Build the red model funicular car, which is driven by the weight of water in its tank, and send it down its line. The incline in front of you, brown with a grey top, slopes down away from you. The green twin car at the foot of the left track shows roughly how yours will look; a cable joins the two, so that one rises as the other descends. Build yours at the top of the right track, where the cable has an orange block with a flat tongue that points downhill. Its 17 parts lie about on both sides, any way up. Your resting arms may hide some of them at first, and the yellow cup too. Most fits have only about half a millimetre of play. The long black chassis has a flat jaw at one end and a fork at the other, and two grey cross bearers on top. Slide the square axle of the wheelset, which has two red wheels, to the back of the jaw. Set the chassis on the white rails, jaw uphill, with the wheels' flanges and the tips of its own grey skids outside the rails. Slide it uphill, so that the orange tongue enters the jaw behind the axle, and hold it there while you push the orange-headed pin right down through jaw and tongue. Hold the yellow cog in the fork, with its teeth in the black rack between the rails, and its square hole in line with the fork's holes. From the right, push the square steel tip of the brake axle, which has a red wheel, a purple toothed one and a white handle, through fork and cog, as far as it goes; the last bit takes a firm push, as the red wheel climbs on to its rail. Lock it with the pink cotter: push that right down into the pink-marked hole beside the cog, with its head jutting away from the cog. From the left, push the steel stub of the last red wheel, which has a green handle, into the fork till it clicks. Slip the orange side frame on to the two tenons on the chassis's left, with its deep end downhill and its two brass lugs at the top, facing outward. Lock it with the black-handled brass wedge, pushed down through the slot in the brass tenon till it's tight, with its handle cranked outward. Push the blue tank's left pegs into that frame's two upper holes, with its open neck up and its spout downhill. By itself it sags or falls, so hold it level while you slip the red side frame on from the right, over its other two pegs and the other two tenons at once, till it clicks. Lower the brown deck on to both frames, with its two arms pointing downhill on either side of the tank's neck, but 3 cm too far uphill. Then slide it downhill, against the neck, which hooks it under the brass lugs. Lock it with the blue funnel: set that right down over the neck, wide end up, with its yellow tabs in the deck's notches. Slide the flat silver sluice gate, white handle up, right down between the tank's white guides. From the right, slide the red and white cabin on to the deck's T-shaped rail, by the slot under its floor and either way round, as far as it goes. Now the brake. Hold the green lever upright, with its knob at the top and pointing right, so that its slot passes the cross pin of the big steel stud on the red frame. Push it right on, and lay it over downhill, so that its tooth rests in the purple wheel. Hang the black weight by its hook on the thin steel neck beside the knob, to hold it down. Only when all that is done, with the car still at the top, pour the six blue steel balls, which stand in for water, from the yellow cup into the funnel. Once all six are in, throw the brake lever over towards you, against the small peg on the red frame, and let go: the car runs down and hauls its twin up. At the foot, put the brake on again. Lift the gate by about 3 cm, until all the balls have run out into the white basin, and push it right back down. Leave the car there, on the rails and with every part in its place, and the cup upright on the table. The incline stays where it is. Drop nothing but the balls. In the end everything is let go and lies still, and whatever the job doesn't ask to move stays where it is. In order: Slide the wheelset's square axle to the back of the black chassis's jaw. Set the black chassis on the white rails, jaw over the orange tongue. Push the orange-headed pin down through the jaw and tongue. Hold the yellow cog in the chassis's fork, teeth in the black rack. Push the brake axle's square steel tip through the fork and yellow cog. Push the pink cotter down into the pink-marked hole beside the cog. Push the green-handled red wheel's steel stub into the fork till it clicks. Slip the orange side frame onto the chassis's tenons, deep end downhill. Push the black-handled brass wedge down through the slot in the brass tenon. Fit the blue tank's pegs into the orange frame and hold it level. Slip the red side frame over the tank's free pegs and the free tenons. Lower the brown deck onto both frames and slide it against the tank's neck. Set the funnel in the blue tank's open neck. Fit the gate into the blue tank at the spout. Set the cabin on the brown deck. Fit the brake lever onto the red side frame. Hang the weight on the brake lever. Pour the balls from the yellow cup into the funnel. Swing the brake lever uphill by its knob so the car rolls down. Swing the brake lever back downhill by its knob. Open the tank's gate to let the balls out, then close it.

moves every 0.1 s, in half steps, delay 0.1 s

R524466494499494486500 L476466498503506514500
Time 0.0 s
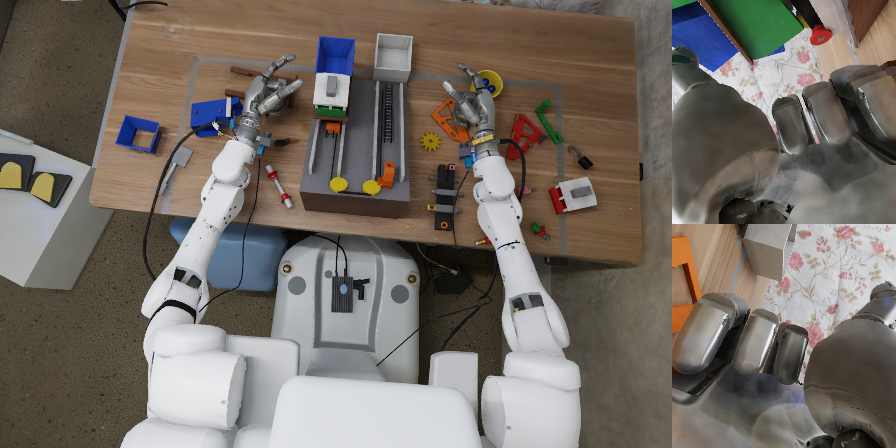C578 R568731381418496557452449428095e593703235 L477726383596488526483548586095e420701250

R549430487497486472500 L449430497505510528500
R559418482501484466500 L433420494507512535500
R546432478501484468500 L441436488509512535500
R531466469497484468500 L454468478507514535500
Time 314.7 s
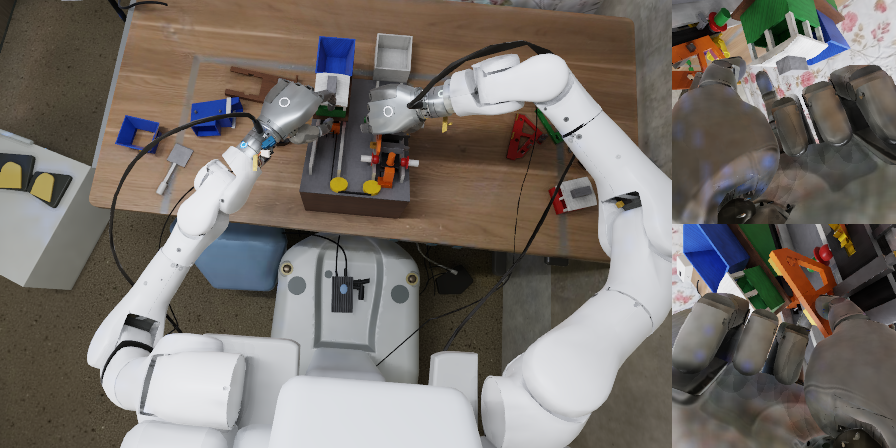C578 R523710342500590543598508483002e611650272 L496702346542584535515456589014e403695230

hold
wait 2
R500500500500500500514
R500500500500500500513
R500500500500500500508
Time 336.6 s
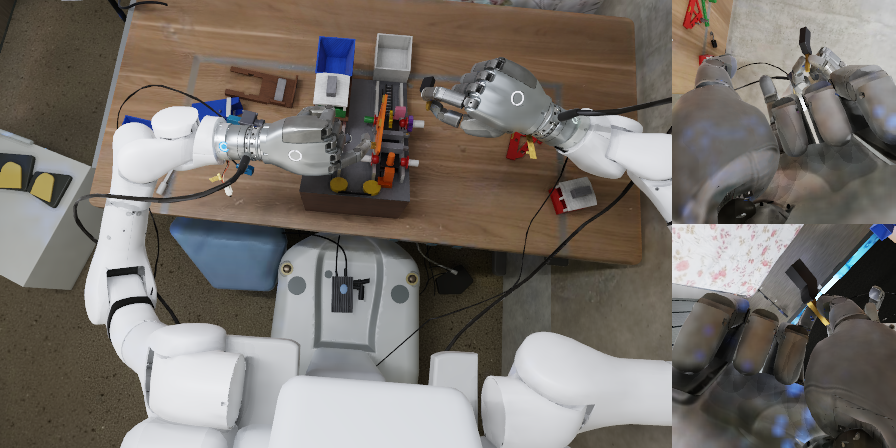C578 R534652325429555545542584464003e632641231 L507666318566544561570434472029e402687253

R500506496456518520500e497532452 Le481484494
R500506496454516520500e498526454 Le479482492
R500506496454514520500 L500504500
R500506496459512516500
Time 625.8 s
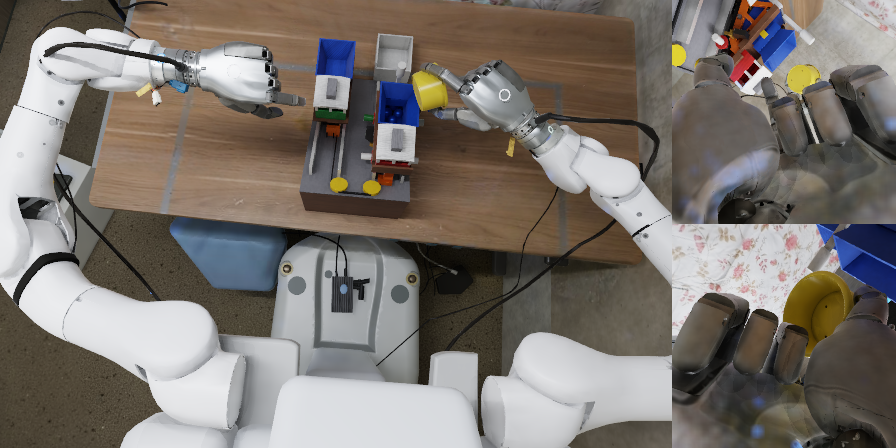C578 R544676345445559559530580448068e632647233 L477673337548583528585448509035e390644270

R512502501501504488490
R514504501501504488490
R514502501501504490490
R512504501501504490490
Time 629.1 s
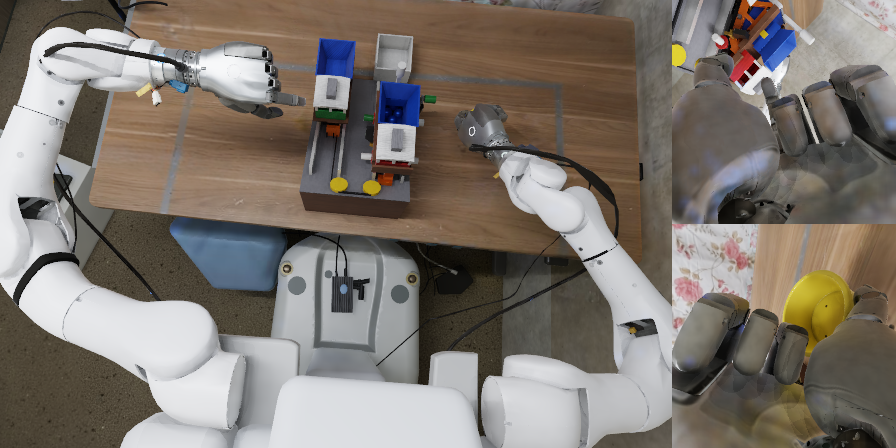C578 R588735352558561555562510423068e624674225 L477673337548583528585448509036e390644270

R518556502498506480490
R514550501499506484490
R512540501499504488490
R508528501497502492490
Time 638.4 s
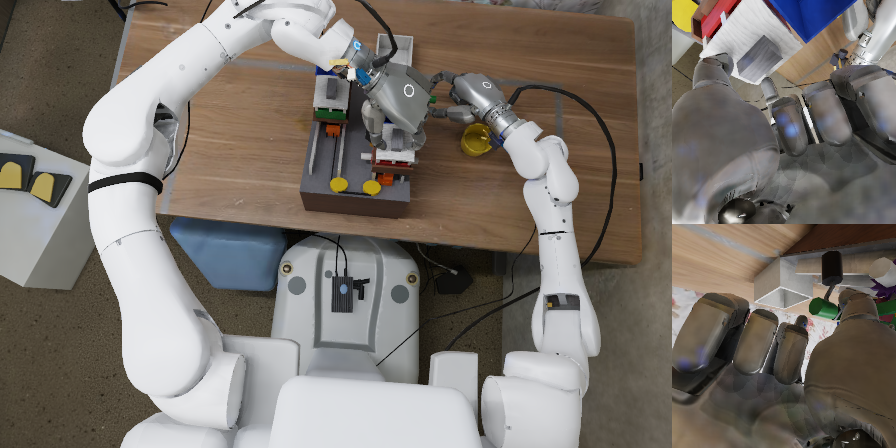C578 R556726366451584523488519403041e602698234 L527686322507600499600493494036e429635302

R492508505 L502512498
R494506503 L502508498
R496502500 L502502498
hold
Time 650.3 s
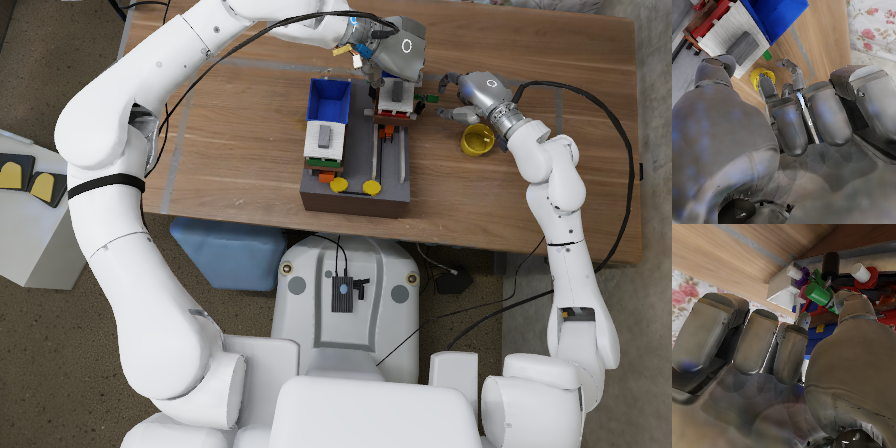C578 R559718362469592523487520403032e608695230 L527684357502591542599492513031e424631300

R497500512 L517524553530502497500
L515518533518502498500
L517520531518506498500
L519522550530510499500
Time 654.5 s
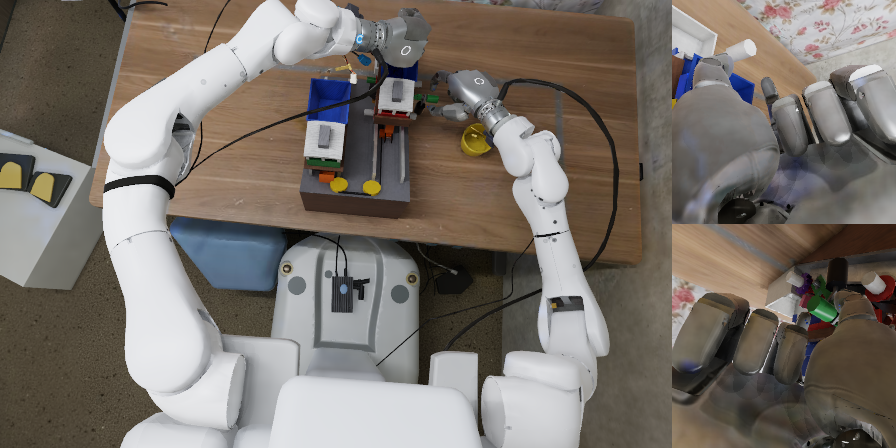C578 R556725366470592523487520403032e605696234 L535698389517551585599493485035e432641302

R500500500498498500466
R500500500500500500490
R500502498500500500490
R500502498500500500490
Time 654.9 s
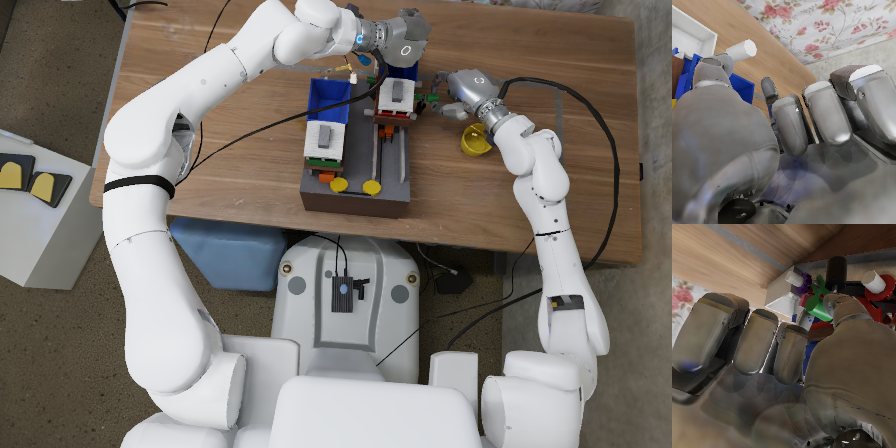C578 R556725366470592523487520403014e605696235 L535698389517551585599493485035e432641302

R501496516501500508490
R503490534502500518490
R502488546501500516490
R500494546501500510490
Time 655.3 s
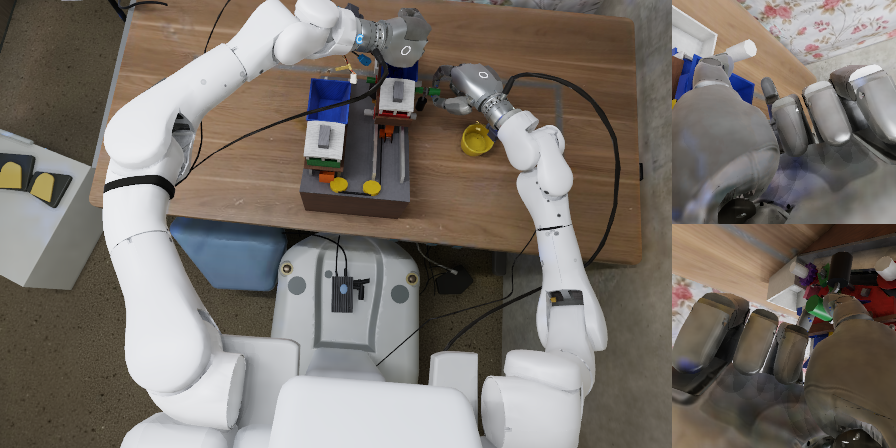C578 R557723371464590524486520403014e604696237 L535698389517551585599493485035e432641302

R496500526
R496504520
R496506522
R496506524
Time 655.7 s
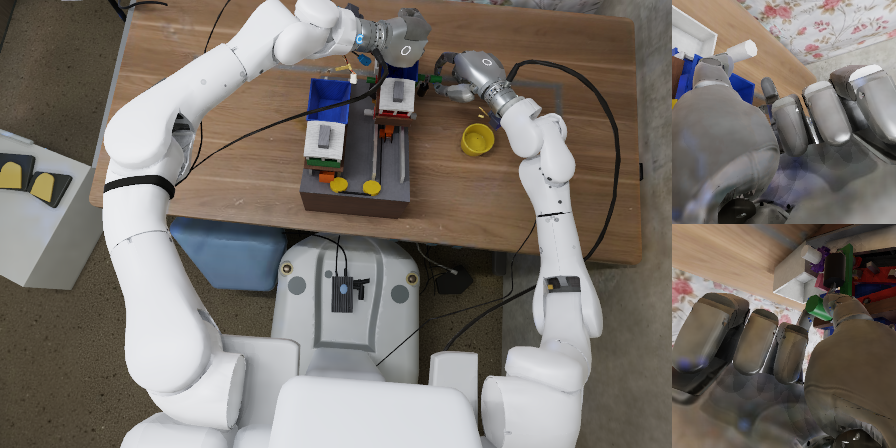C578 R558722377461588525484521403014e602694243 L535698389517551585599493485035e432641302

R495506515
R495506511
R495508511498498498490
R495508513
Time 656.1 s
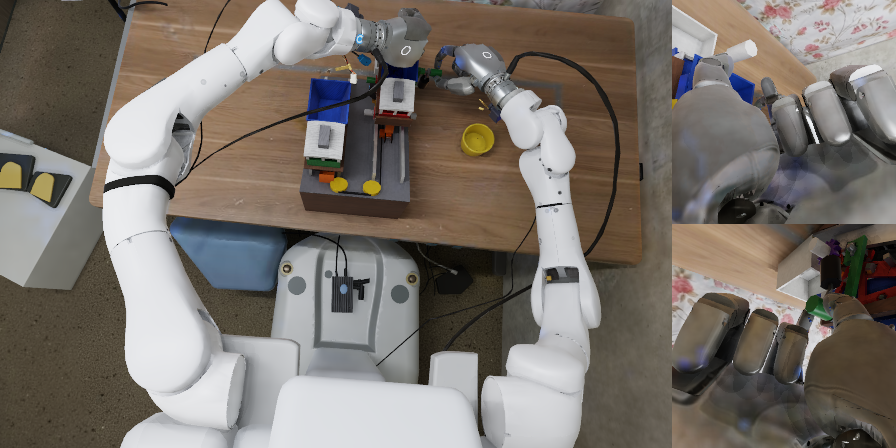C578 R558722381461589525485521403014e601693247 L535698389517551585599493485035e432641302

R495508513498500496490
R497508510
R497508510498498496490
R497506506
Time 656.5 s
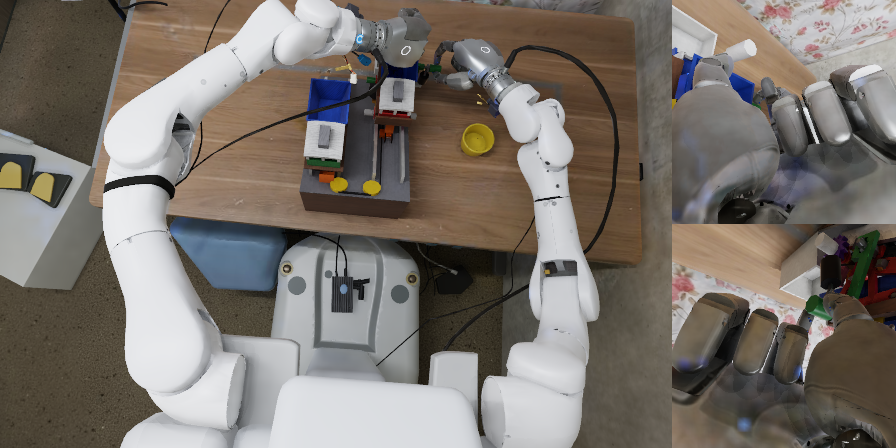C578 R558722384463589525485520403014e601692250 L535698389517551585599493485035e432641302

R498506500
R498506498
R498506498
R498506498
R498506496
R498506496
R498504496
R498504496
R500506496
R500506496
R498504496
R498504496
R500506496
R501512516497500492490
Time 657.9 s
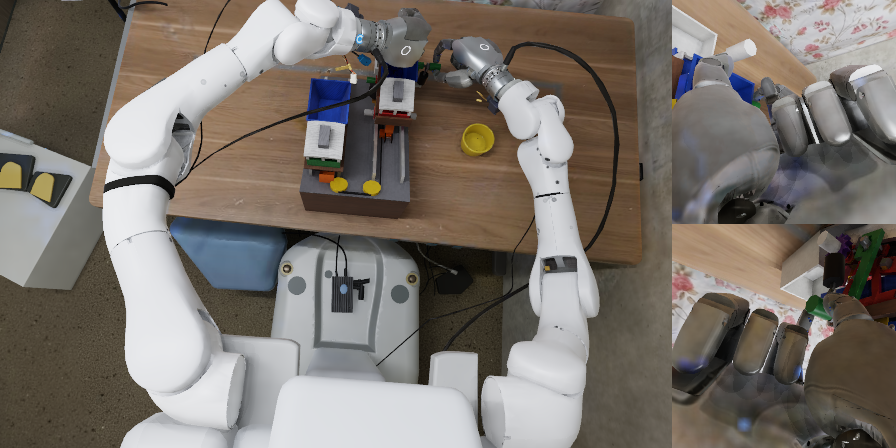C578 R558722385463590524486520403014e600691252 L535698389517551585599493485035e432641302

R503516534497500486490
R504526542497500488490
R508532541497500492490
R510540537
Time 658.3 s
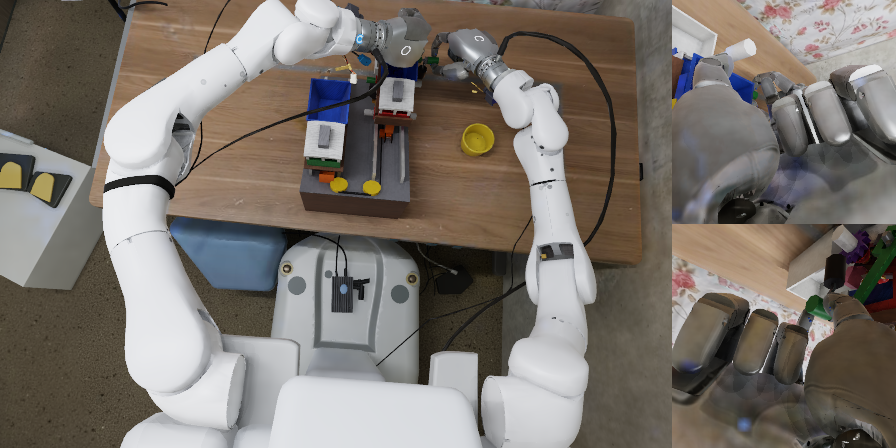C578 R558725391469592524487521403014e598689258 L535698389517551585599493485035e432641302

R509544533
R508546525
R508542517
R507532513
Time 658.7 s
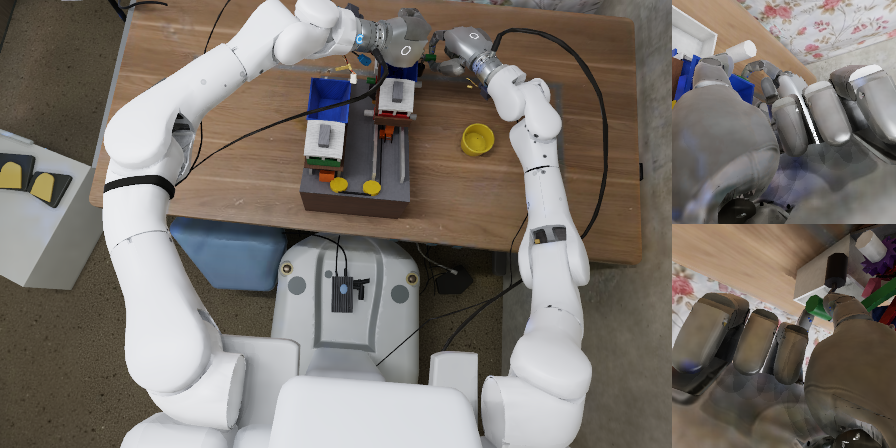C578 R558733397470592523488520403014e594685265 L535698389517551585599493485035e432641302

R507524511
R507516509
R507512507
R507504505
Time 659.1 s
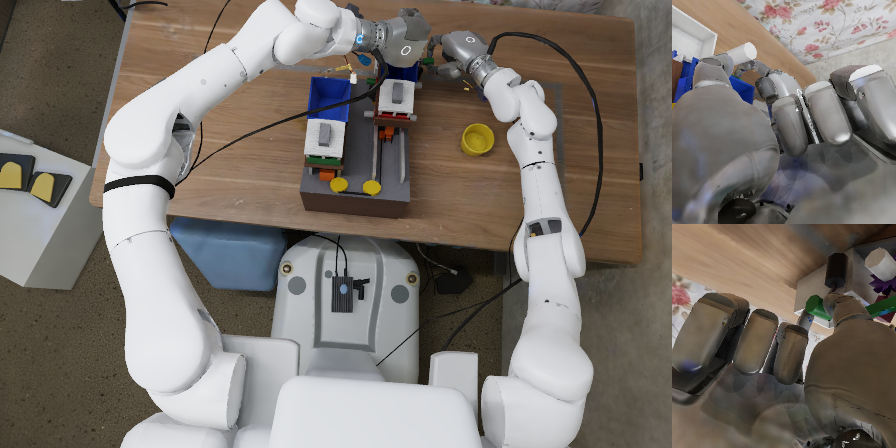C578 R558738399470593522488519403014e592684268 L535698389517551585599493485035e432641302

R507506505
R505508506
R507512505
R505510506
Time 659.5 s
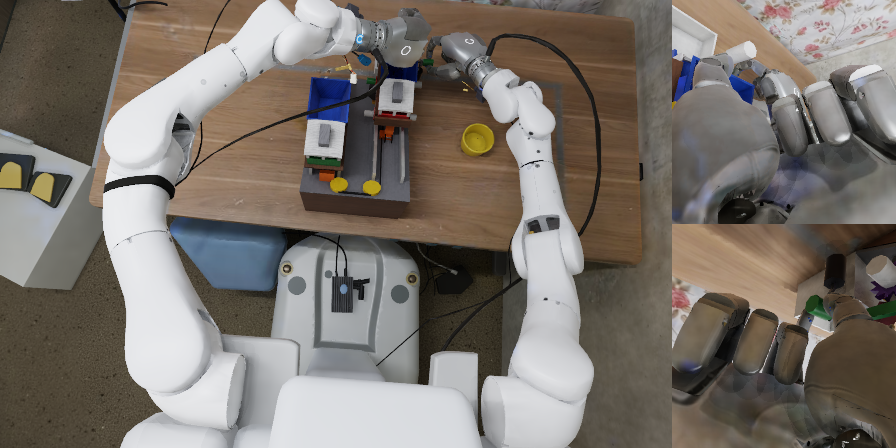C578 R558740399470593522488519403014e591683269 L535698389517551585599493485035e432641302

R504504504
R504500504
R504498502
R504498502
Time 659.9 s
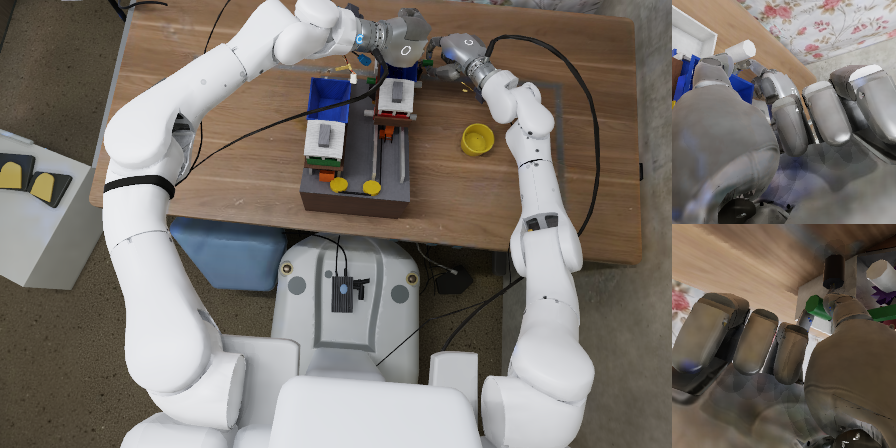C578 R559741400470593522488519403014e590683270 L535698389517551585599493485035e432641302

R504498502
R504498502
R504498502
R504498502
R504498502
R504498502
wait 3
R502498500500500500524
R502498500500500500524
R502498502500500500517
hold
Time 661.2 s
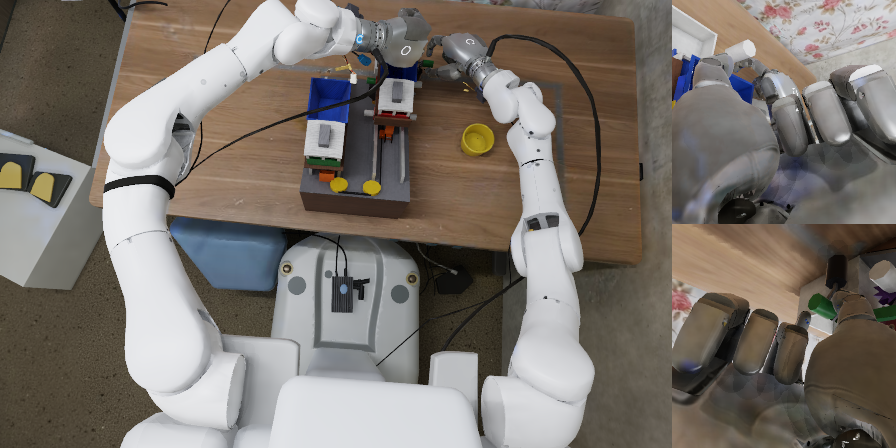C578 R560741400470593523487520403031e590682270 L535698389517551585599493485035e432641302

R496502498
R494502497
R494502497
R494502497
R494502499
R494502499
R496502498
R494502497
R494502497
R494502497
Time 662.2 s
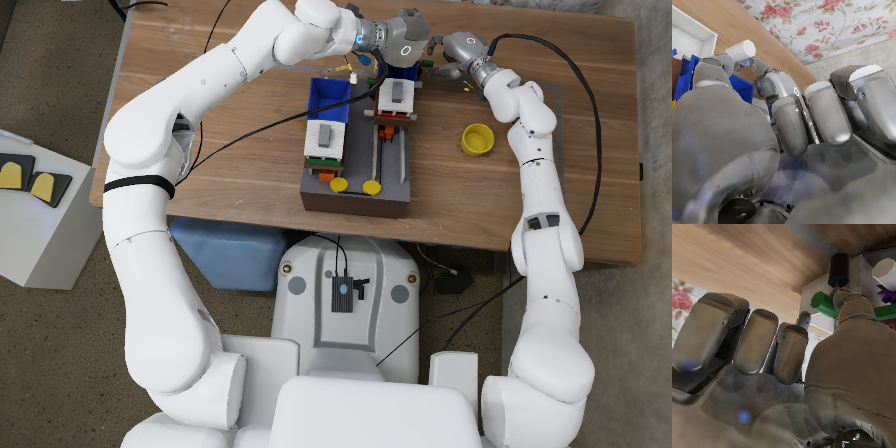C578 R560741400470593523487520403031e590682270 L535698389517551585599493485035e432641302

R496504498
R496504498
R496504498
R494502499
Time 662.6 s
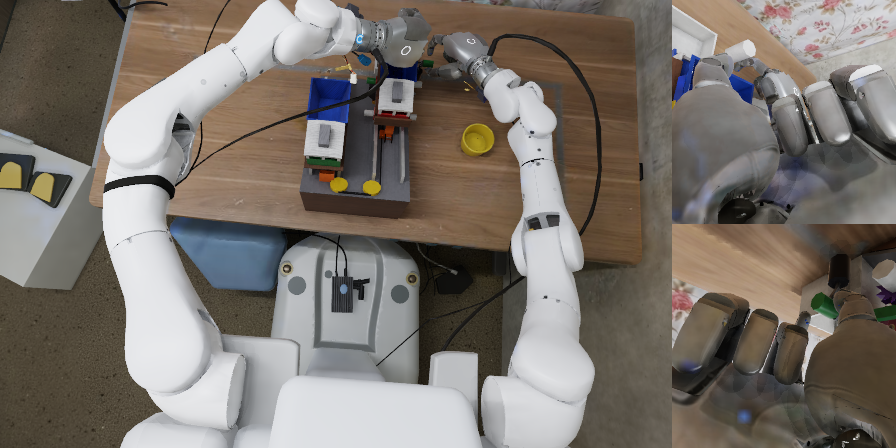C578 R560741400470593523487520403031e590682270 L535698389517551585599493485035e432641302

R494502497
R492502497
R492502497
R494502499
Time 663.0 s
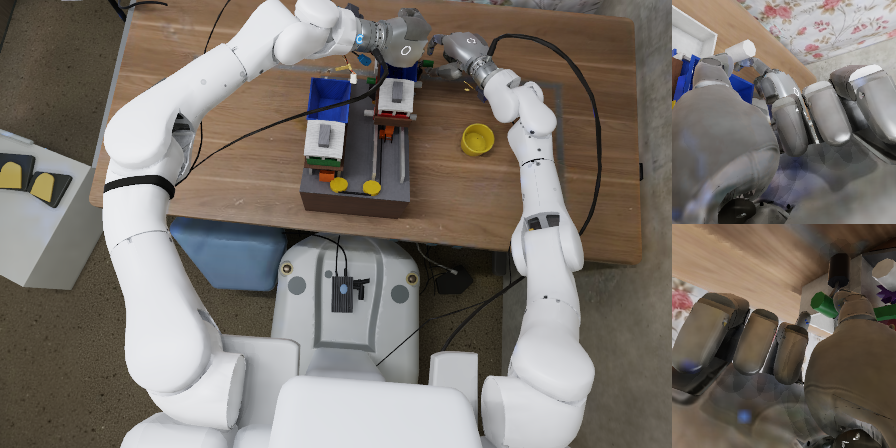C578 R560741400470593523487520403031e591682270 L535698389517551585599493485035e432641302

R494502499
R511482491 L501506512502500498500
R527460485 L500514524502498496500
R522438502499500492500 L499522528
R504430518498500482500 L498524526498498496500
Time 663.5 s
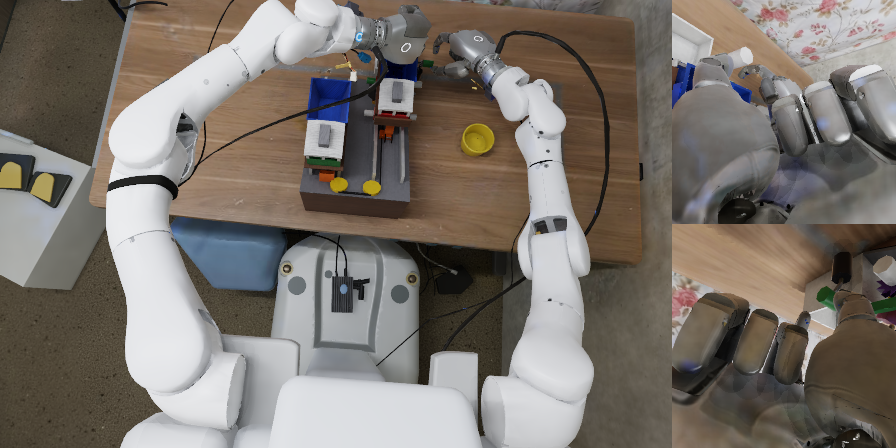C578 R564736399472593522487519403031e593682268 L536698392517549585598491485035e434642302

R486444517499498486500 L500516516
R482444522499498484500 L497512512
R482448526494500478500 L497510508
R475438531498498478500 L499508508
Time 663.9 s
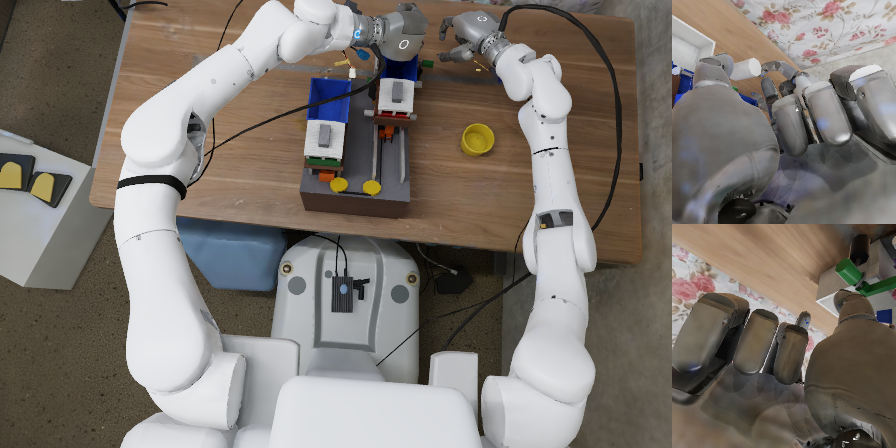C578 R564726402484597519489517402031e594679271 L536701395518550585598489485035e437644303

R473430533498498478500 L499506506
R477434530496500474500 L498504502
R475436531496498478500
R475436531496498478500
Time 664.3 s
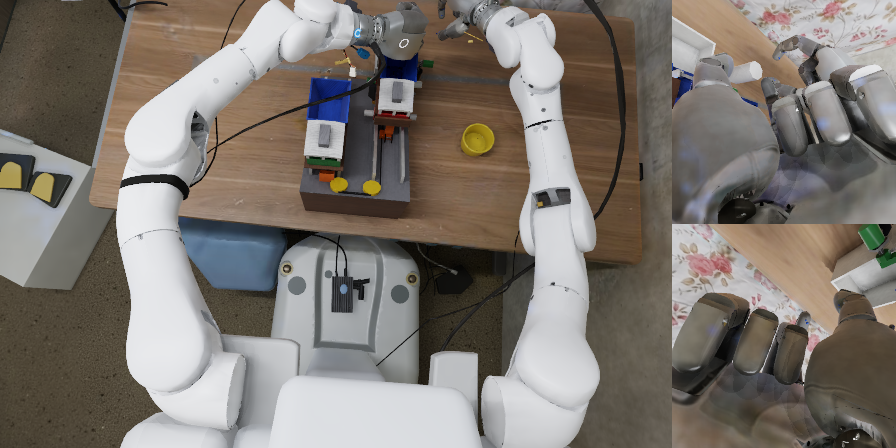C578 R561714408500599516491516402031e589670278 L536701396518550585598489485035e438644303

R481442530494500476500
R479440530496498478500
R486460519499498488500
R491472513497500490500
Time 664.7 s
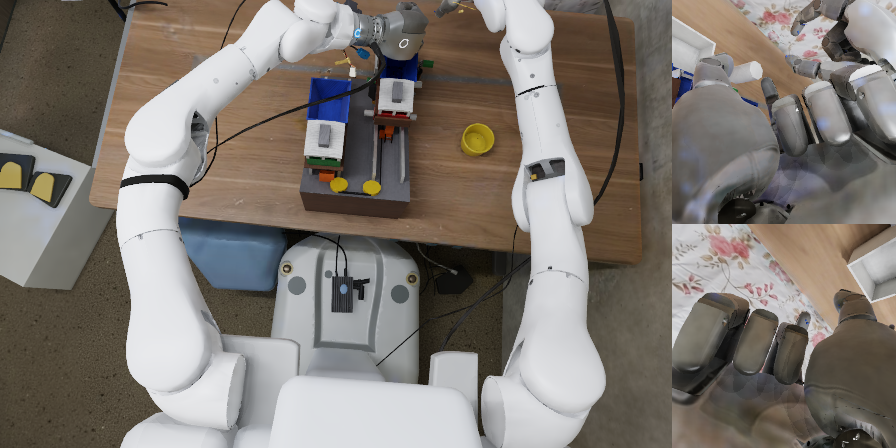C578 R558703414514598514494515401031e583659286 L536701396518550585598489485035e438644303

R491480509495500488500
R485474511497498488500
R489476511499498490500
R493484507497500492500
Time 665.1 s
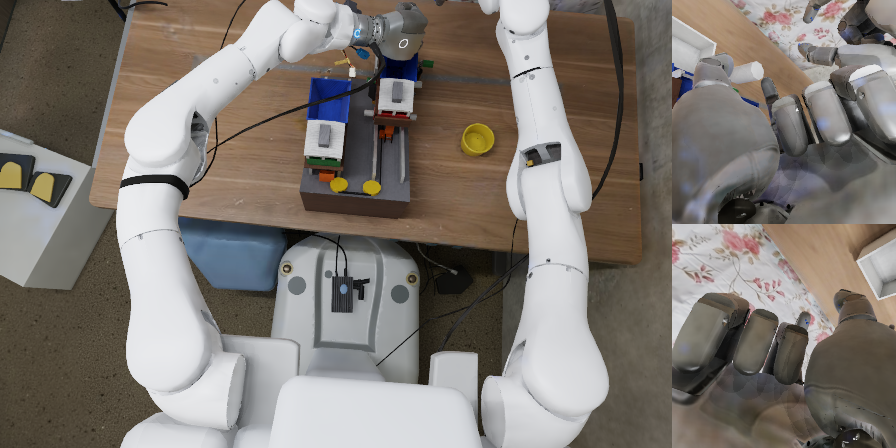C578 R557698417520597512495513401031e578653290 L536701396518550585598489486035e437644303

R492488505497500492500
R492488505497500494500
R490488505497498494500
R492488505499498494500
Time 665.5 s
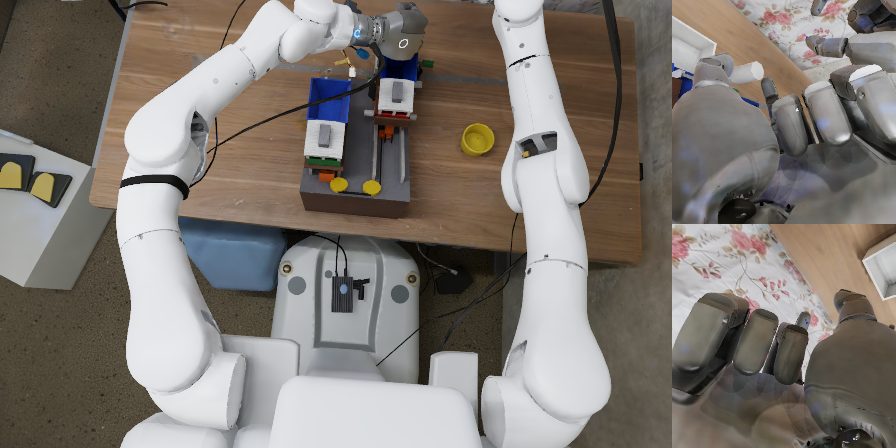C578 R557695418525596511495512401031e574648291 L536701396518550585598489486035e437644303

R492490505
R494498501
R494502499
R494504499
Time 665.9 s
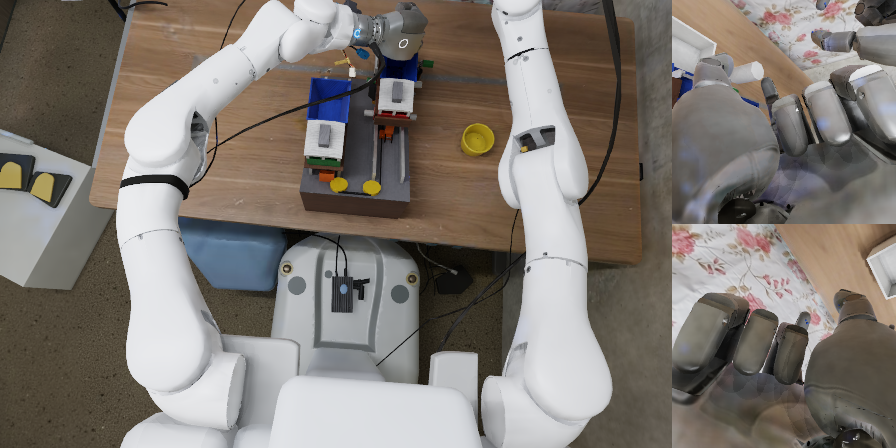C578 R557693419526596511495513401031e573645292 L536701396518550585598489486035e437644303

R494504499
R494504499
R494502499
R494502499
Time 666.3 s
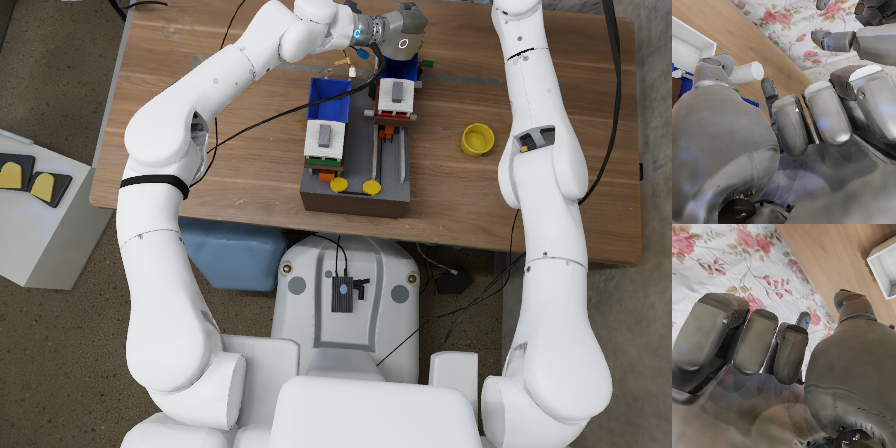C578 R557693419527596511495513401031e572645292 L536701396518550585598489486035e437644303

R494502499
R496502498
hold
hold
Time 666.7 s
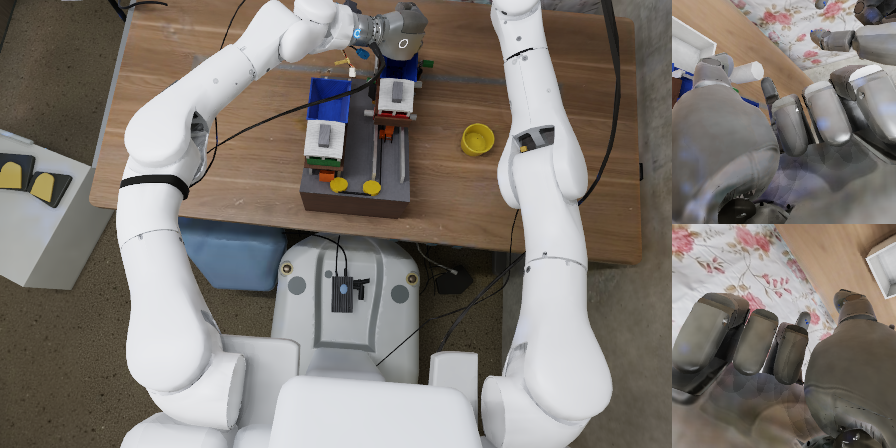C578 R556693419527596511496513401031e572645292 L536701396518550585598489486035e437644303

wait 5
L500500502
hold
L500500502500498500463
L502500500500500500463
L504500498500500500490
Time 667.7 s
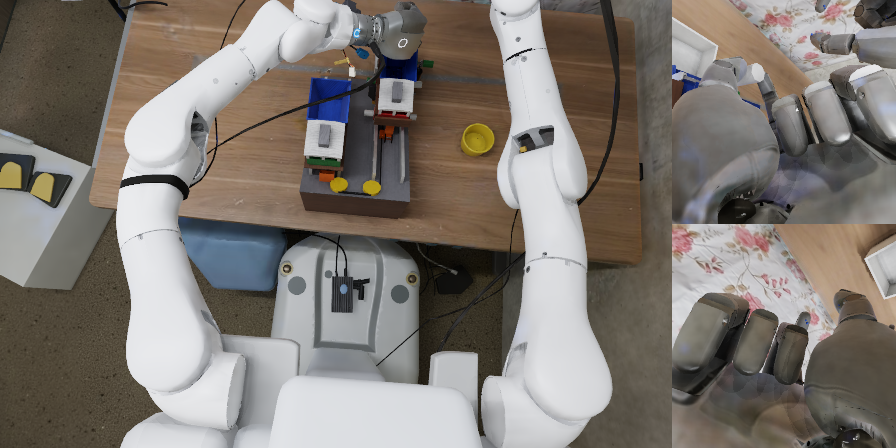C578 R556694419527596511496512401031e572645292 L535702396517550585599490486013e437644303

L504498498500500500490
L504498498500500500490
L502490500
L502482500
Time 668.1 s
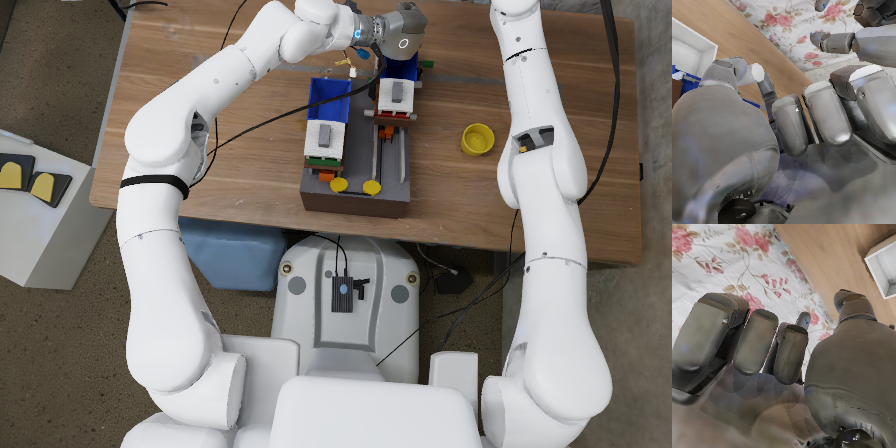C578 R556694419527596511496512401031e572645292 L536702396517550585599490486014e437644303

L502484500
L502488500
L502492500
L502494500
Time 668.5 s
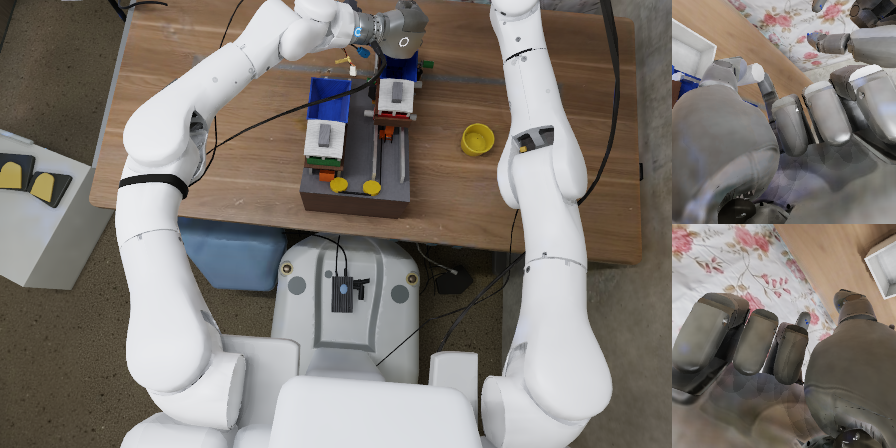C578 R556694419527596511496512401031e572645292 L536700396517550585599490486014e437643303

L502494500
L502494500
L502494500
L502496500
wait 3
L502490502
L502482502
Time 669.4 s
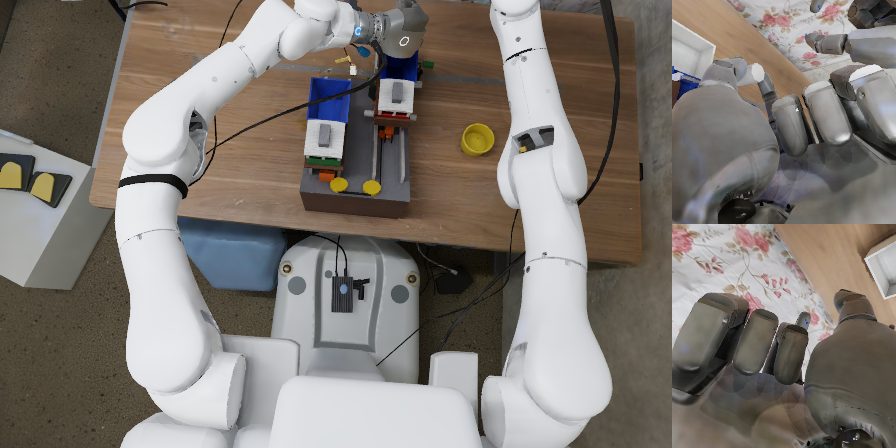C578 R556694419527596511496512401031e572645292 L536700396517550585599490486014e437643303

L502476502
L502474502
L502476502
L502476502
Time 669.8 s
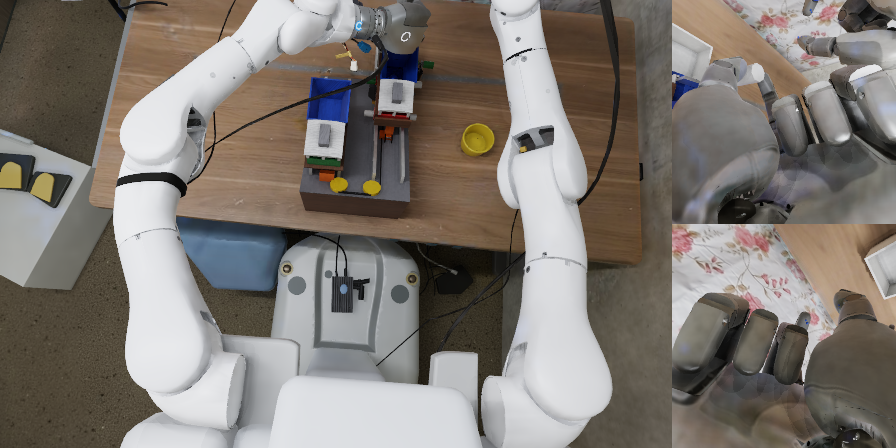C578 R556694419527596511496512401031e572645292 L536696396517550585599490486014e437641303

L502484502
L502490502
L500494502
L500496502
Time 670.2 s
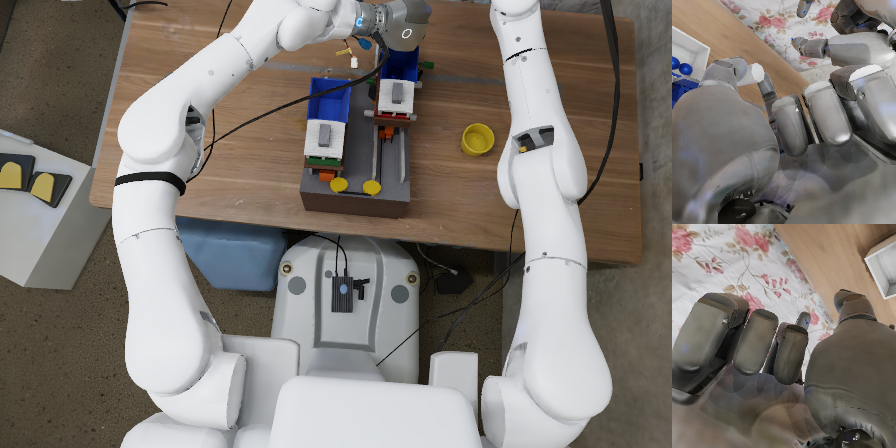C578 R556694419527596511496512401031e572645292 L536695396517550585599490486014e437640303

L500496502
L500496502
L500496502
L500496502
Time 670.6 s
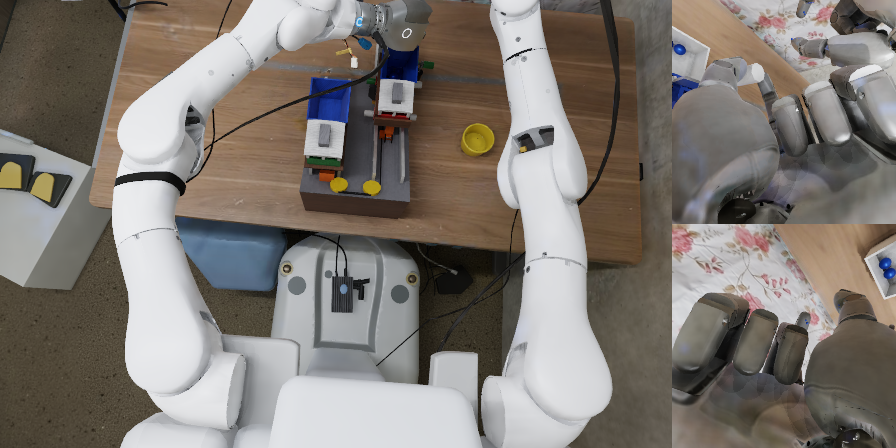C578 R556694419527596511496512401031e572645292 L536694396517550585599490486014e437640303

hold
hold
hold
hold
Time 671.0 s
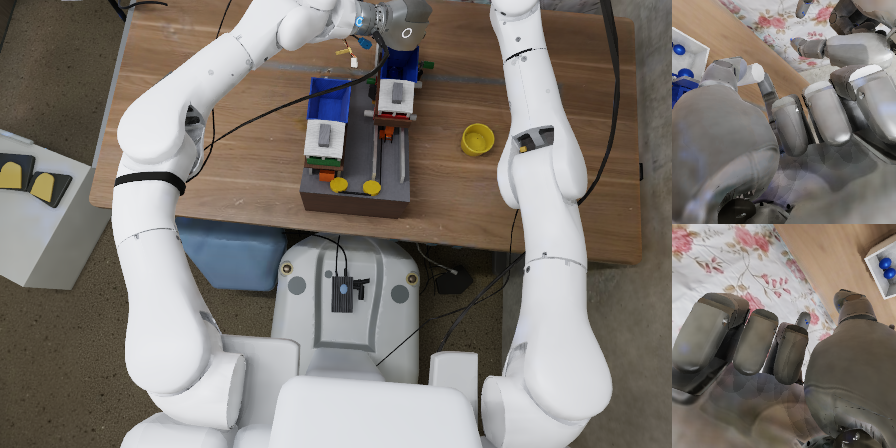C578 R556694419527596511496512401032e572645292 L536694396517550585599490486014e437640303

hold
hold
hold
hold
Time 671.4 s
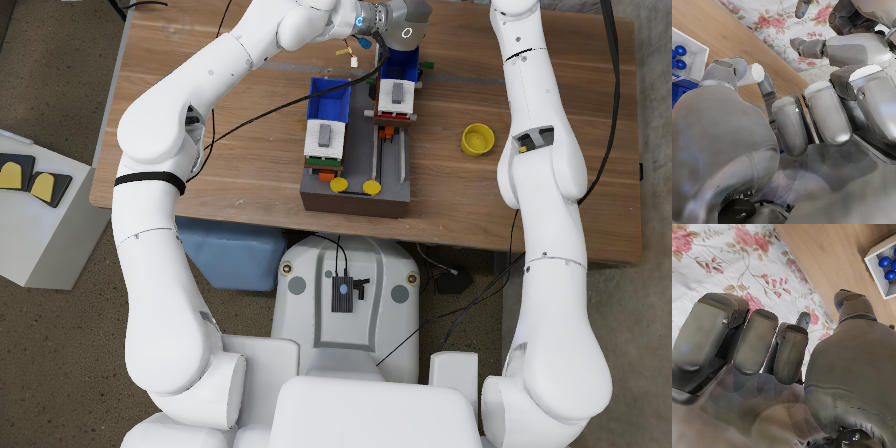C578 R556694419527596511496512401032e572645292 L536694396517550585599490486014e437640303

hold
hold
hold
hold
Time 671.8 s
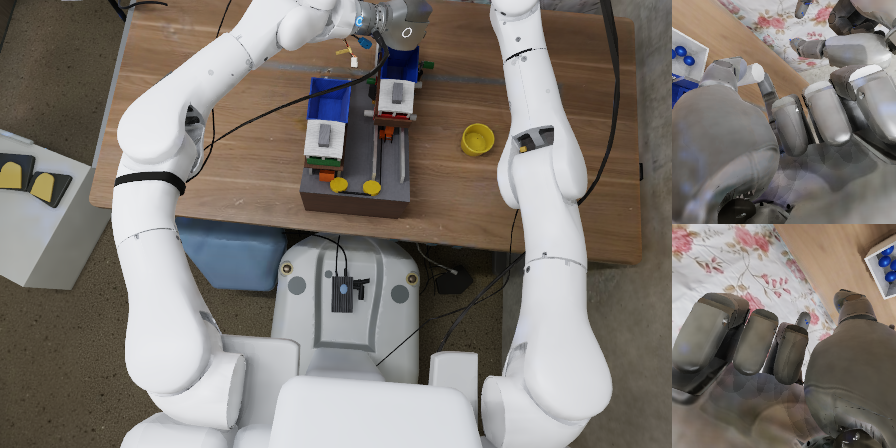C578 R556694419527596511496512401032e572645292 L536694396517550585599490486014e437640303

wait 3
L502506502
L502512502
L502512502
L502516498
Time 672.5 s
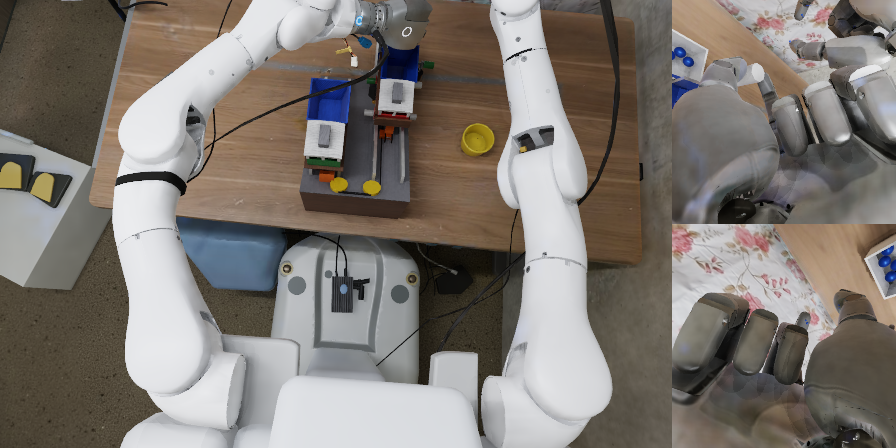C578 R556694419527596511496512401032e572645292 L536694397517549585599489486014e438640303

L502520498
L502522496
L501526494
L499524494
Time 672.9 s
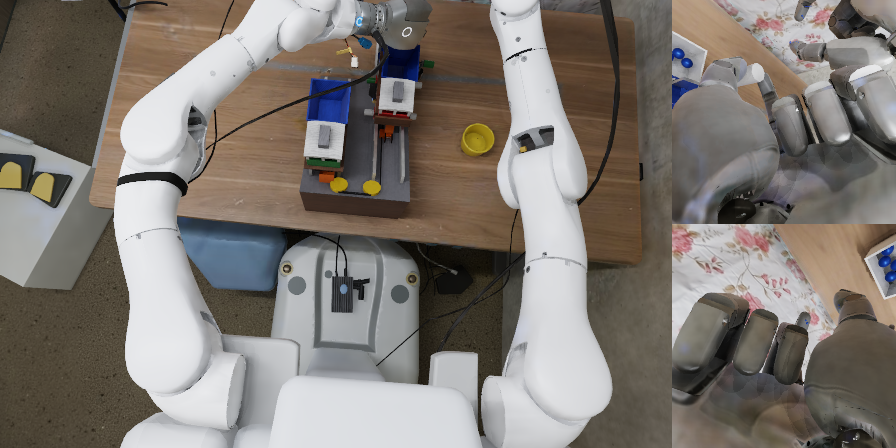C578 R556694419527596511496512401032e572645292 L536695398517549586598489486014e438641303

L499522494
L499522492
L499522492
L499522492
L499522492
L499522492
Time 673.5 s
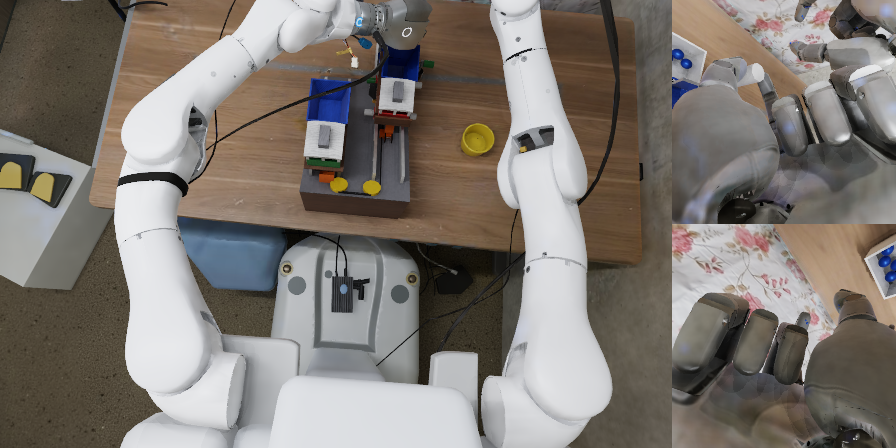C578 R556694419527596511496512401032e572645292 L536695398517549586598489486014e438641303

L499520492
L499516492
L499514494
L500510496
